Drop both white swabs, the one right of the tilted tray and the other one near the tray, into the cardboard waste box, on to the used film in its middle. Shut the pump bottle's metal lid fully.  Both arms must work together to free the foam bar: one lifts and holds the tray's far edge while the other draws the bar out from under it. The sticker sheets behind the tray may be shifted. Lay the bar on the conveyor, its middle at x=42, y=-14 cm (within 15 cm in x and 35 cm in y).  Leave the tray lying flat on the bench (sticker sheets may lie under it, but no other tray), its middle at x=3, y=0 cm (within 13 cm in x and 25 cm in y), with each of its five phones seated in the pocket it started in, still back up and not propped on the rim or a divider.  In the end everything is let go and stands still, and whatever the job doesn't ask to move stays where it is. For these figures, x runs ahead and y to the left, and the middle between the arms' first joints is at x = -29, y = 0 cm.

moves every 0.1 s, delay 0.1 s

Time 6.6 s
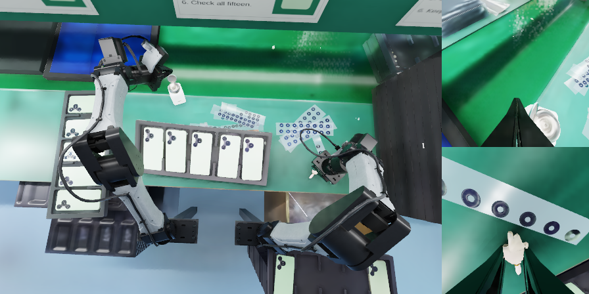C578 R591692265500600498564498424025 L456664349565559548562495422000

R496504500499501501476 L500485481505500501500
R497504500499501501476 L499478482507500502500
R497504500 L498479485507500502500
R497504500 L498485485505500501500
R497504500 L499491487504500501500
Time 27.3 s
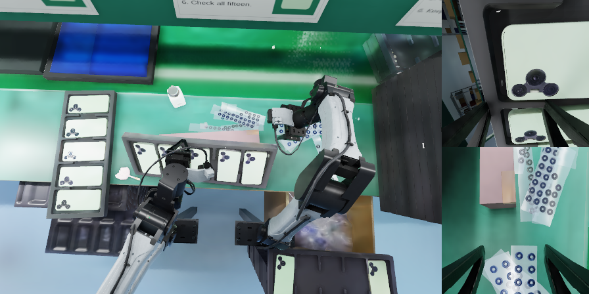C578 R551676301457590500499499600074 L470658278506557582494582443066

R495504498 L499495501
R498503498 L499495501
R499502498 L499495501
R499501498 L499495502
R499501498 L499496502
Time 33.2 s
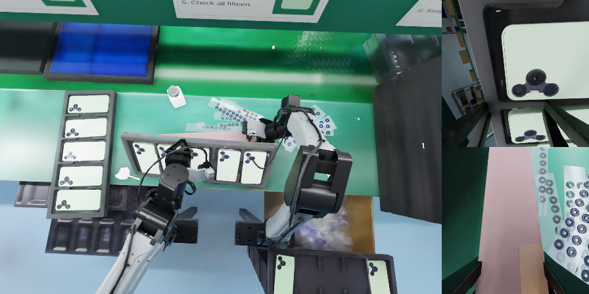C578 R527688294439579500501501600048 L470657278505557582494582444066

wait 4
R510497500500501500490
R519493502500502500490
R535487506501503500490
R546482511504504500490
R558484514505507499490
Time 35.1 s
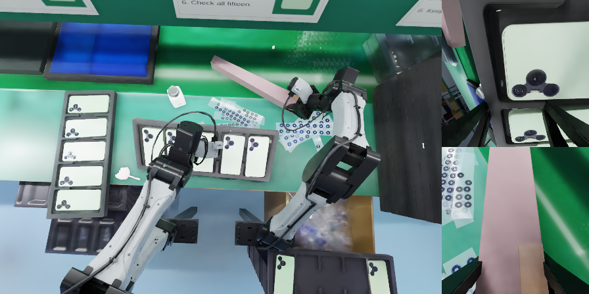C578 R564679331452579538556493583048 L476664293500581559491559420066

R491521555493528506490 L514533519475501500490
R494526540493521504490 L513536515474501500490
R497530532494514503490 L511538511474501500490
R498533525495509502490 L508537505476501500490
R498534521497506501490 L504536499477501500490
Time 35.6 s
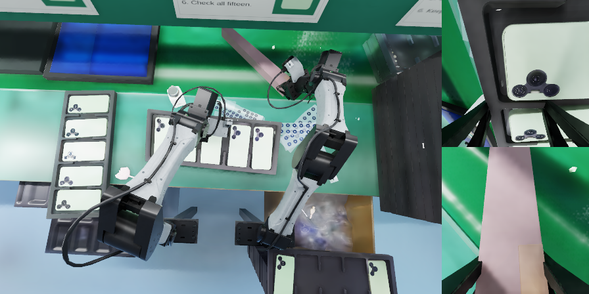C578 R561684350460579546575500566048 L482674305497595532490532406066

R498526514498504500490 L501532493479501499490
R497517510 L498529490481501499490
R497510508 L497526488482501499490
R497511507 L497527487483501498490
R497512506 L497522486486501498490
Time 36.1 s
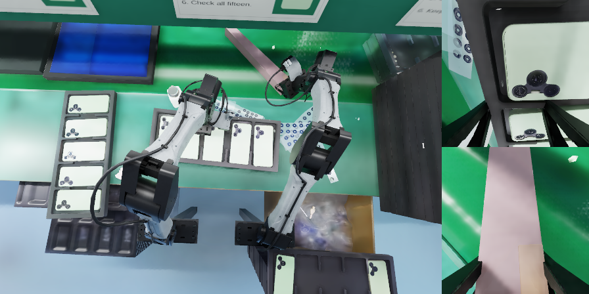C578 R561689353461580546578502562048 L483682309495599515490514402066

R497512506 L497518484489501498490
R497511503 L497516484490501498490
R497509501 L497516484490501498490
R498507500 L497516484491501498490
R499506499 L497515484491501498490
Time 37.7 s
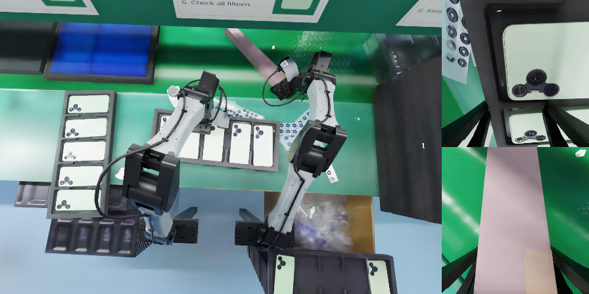C578 R560692354462580546578502563077 L483684310499599510490510401067

R504497499 L499502498499500501515
R504497499 L498502499
R504497499 L497502499500502503500
R504497499 L498502499500502503500
R505487496 L497502499500502503500
R506477494 L497502499500502503500
R508456490 L498492498500502503500
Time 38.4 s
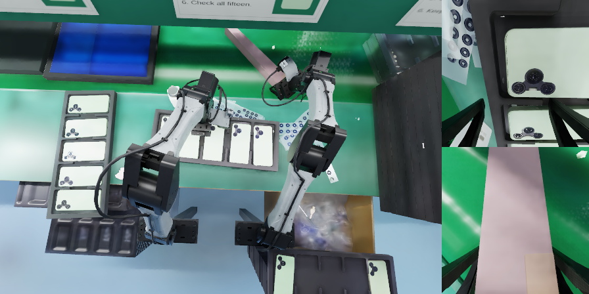C578 R559692354461580545578502563077 L484684309501600510492510401082

R512437486 L498482497500502503500
R496427479506496497500 L497462497
R478421474510491495500 L495445498503501501500
R457434464509488495500 L476440499508494500500
R440454459507485495500 L457438500512487500500
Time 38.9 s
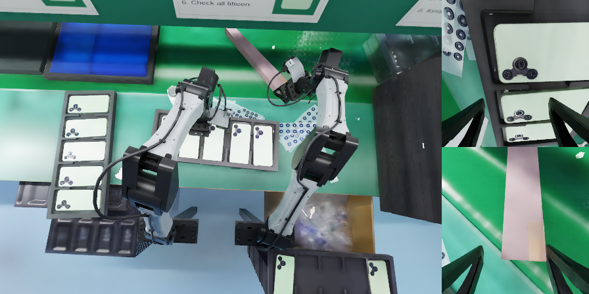C578 R558678344460582541577506563077 L482676306498600504492503400082

R432474454503484495500 L436448497513481501500
R433483452501484495500 L427460493511479502500
R437483453502486494500 L425472487508478502500
R439479454504487494500 L426478485506478503500
R439478454504487495500 L427480483506478503500
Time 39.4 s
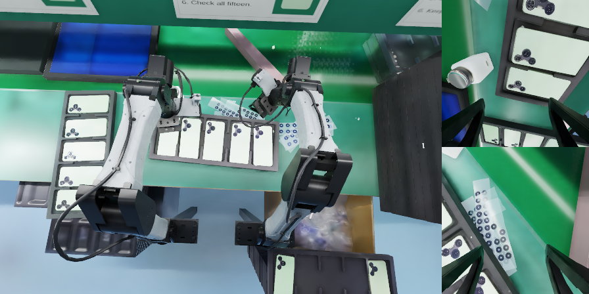C578 R530672326457584531563504578077 L456659306496599516518517403082

R439480454503488495500 L428478482507479503500
R439485455502489496500 L429478478508478502500
R439488455502489496500 L430478476508478503500
R439491456502490496500 L433479471508478503500
R439492456502490496500 L435480467508477503500
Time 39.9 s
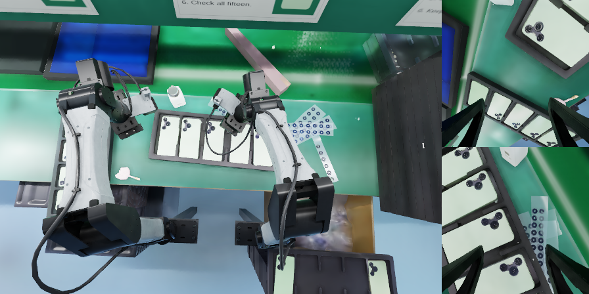C578 R502669308456587522546500589077 L425652301487597522548525416082

R439494457501491496500 L438481459507476503500
R440495458501491496500 L442482454506475503500
R440497460501492496500 L448485447505475503500
R440498462501492497500 L452487443503474503500
R438501465501492497496 L458489437502474503500
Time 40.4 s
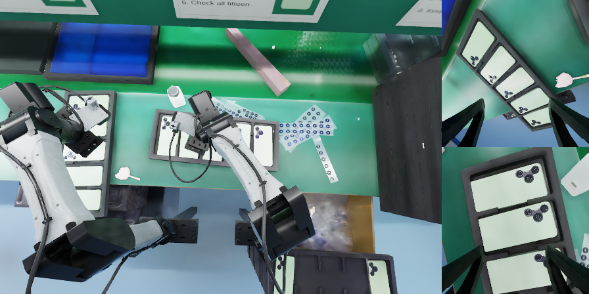C578 R474670290458590513528500596077 L397645285476595522573532440082

R436503470501492497500 L463491433502474503500
R434506472501492497500 L470494429501475503500
R434506472501491497500 L474495427501476503500
R434506471501491497500 L476496427501476503500
R433506470501491497500 L476496427501476503500
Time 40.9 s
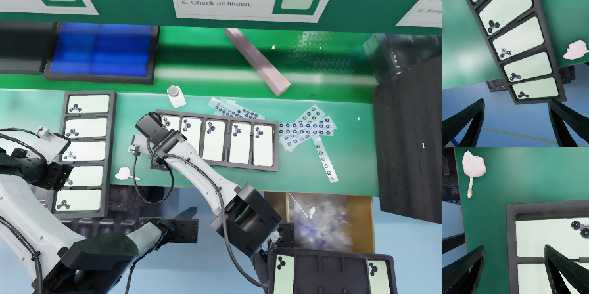C578 R445674276461592504512500599074 L380643257468594514589535470082

R435505471501491498495 L477496431501478503500
R437505472501491498495 L478497435501480503500
R449503478501493499500 L484497448500485503500
R458502483502495500500 L488497460501488503500
R476498492502498500500 L494498479501494502500
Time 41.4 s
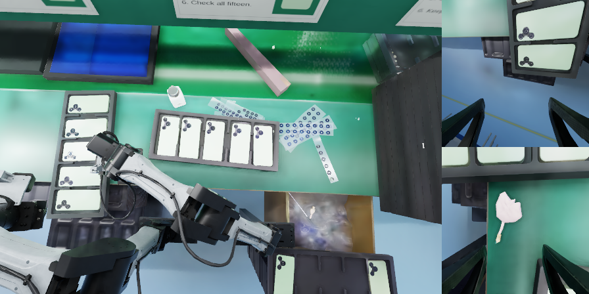C578 R420679264466594497497502600070 L369642230463593503593537500082

R487495498 L498498490
R495494501
R497494502
R498496501
R498496501
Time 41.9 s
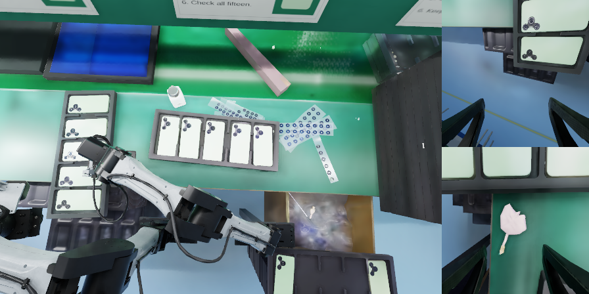C578 R416679263466594498496501600070 L368642226462592502592538504082

R498497500
R498497500
R499498499
R499499499
hold
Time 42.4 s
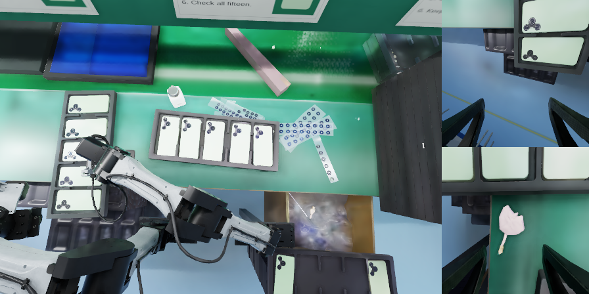C578 R415678263466594499497500600070 L368642226461592503592538504082

hold
hold
hold
L501502500
hold
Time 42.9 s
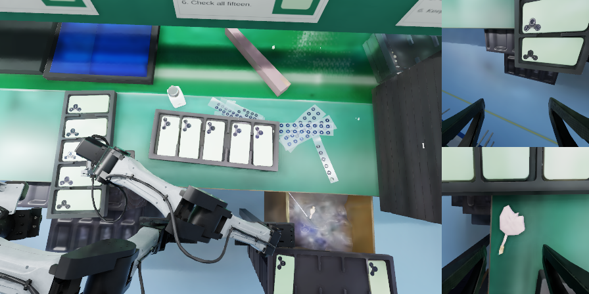C578 R415678263466594499496500600070 L368641226461592503592539504082

hold
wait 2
R496508499
R492516498
R489525498
R490529498
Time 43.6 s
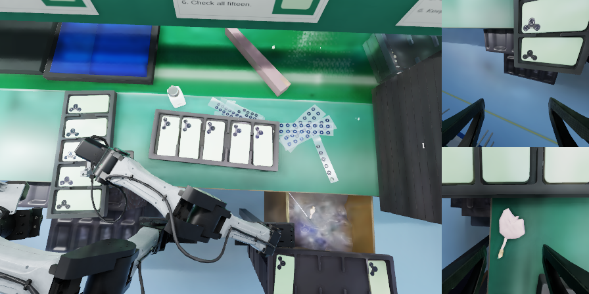C578 R414680263465594499496499600070 L368641226461592503592539504082

R491525499
R492518500
R492510501
R493508501
R492507502
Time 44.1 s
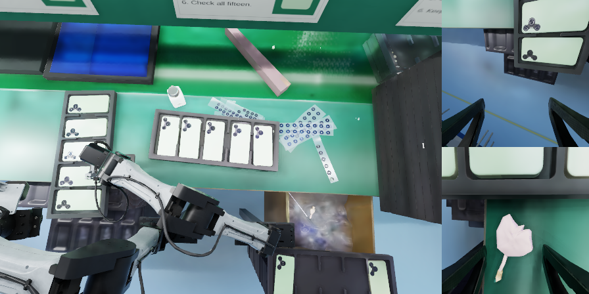C578 R411689261467594498496500600070 L368641226461592503592539504082

R493507502
R493507502
R493507502
R493508502
R496508501
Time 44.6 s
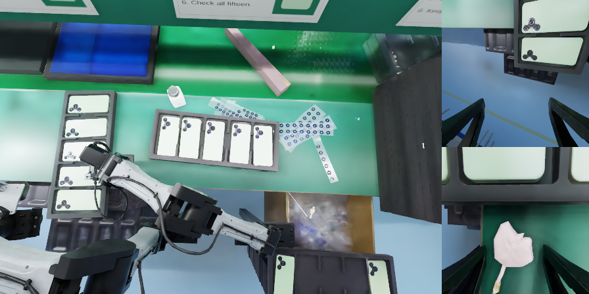C578 R409691262465594499496500600070 L368641226461592503592539504082

R498508501
R499508500
R499508500
R499508500
R499508500
R500508500
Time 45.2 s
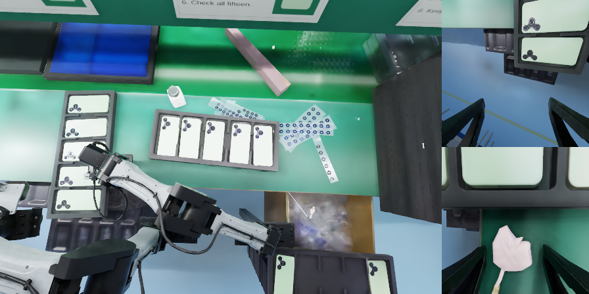C578 R408691262465594499496499600070 L368641226461592503592539504082

R502507500
R502507499
R503507499
R503507499
R503507499499500499460
R503507499499500499460
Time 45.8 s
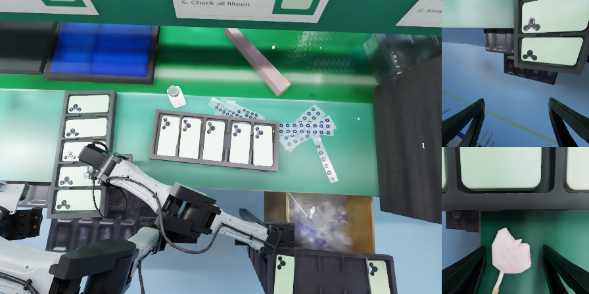C578 R407691262464593500496499600059 L368641226461592503592539504082

R505507499499500498460
R505507499499500497463
R505507499499500497463
R505507499499500497463
R505507500
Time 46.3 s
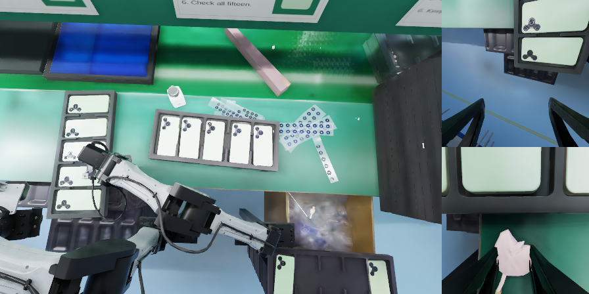C578 R407691262463593499496499600038 L368641226461592503592539504082

R505507499
R505507499
R505507499
R505507499
R505507499
R505507499
R505507499
R506496499
R507486499
R511464500
R513444502
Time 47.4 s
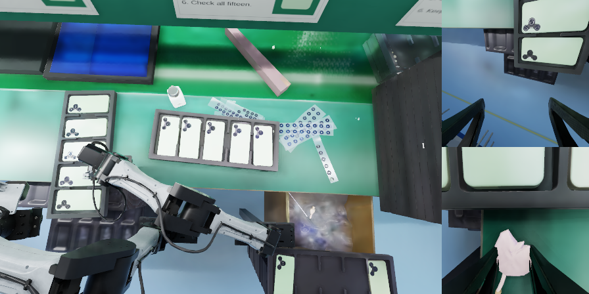C578 R409691261467594497496501600038 L368641226461592503592539504082

R529438512502507504490
R543431523504514507490
R562432529505520507490
R570439535505524507490
R575453533504524505490
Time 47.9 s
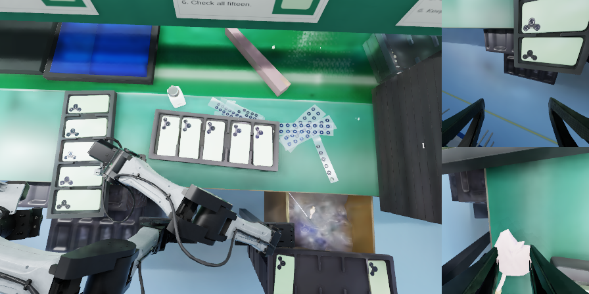C578 R427682263472596498509504600038 L368641226461592503592539504082

R576463529503523503490
R576466527503523502490
R575465527504523503490
R575464528505523503490
R575465527505522503490
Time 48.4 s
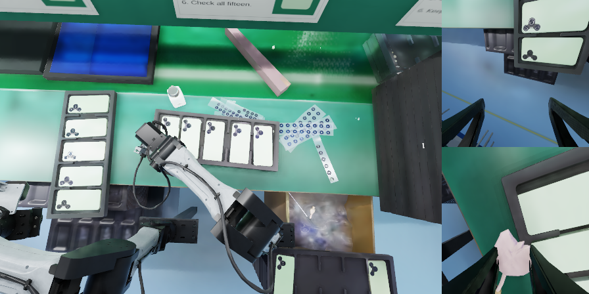C578 R458676273477597506540504592038 L368641226461592503592539504082

R576468525505522502490
R579471521504521501490
R580473518504522500490
R580474515504522500490
R580476511505522500490
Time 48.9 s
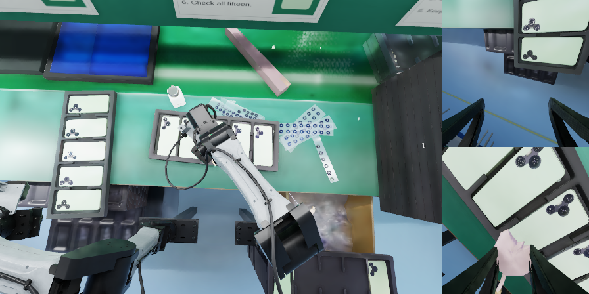C578 R490670283481598512567504574038 L368641226461592503592539504082

R580478507505522499490
R580481501504523498490
R580483497504523497490
R580486490504522497490
R580487486504520497490
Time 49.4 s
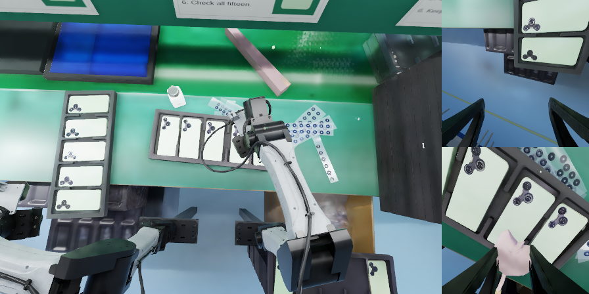C578 R523668286490598516590502544038 L368641226461592503592539504082

R578489478504519496490
R575492473504518496490
R571495464504518495490
R568497459504518495490
R564499454504517495490
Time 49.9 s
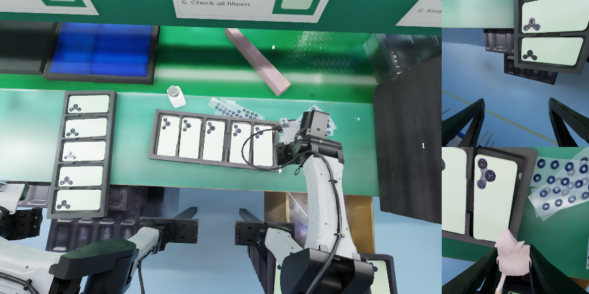C578 R555669276498599516599500511038 L368641226461592503592539504082

R561500453504517494490
R559502450503516494490
R558502450503516493490
R557504450502516493490
R556506449502517493490
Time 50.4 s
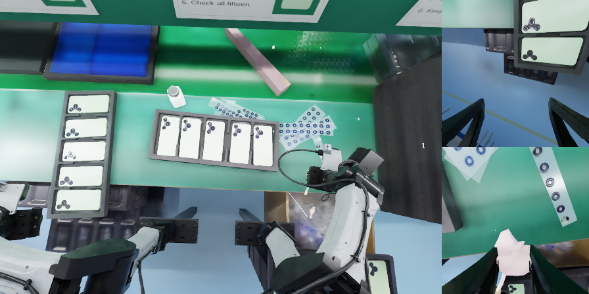C578 R582674256506599515597498478038 L368641226461592503592539504082

R553515449500519493490
R549525449498521494490
R538533452497522496490
R532536455497524496490
R521530464498521497490
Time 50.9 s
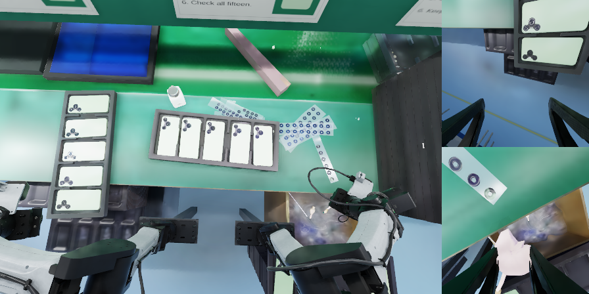C578 R605685237518598510585490448038 L368641226461592503592539504082

R514523471498518498490
R507510482499512498490
R502501489500507497490
R500495493500504497490
R500493494500502497490
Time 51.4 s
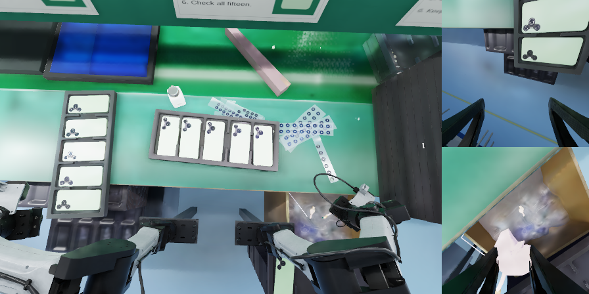C578 R609694230519598505575489434038 L368641226461592503592539504082

R501492495500502497490
R501492495500502497490
R501492496500501497490
R501492498501501497490
R502494499
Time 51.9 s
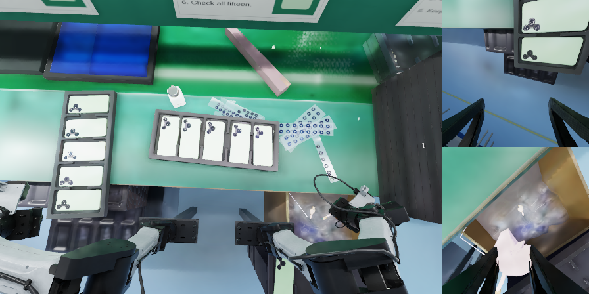C578 R609694228520598505573488433038 L368641226461592503592539504082

R500497500
hold
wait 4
R506500494
R513500488
R512500490
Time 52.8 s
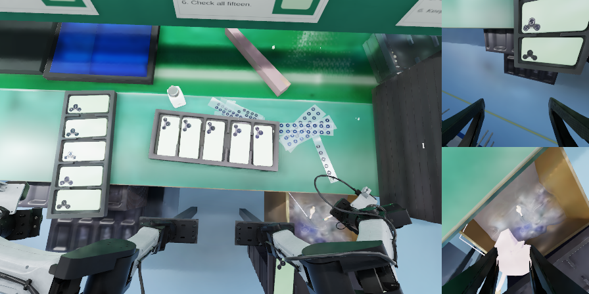C578 R610693227522598505572487431038 L368641226461592503592539504082

R510500497500497500490
R509500503500496500539
R509500503500497500539
R509500503500497500530
R509500503
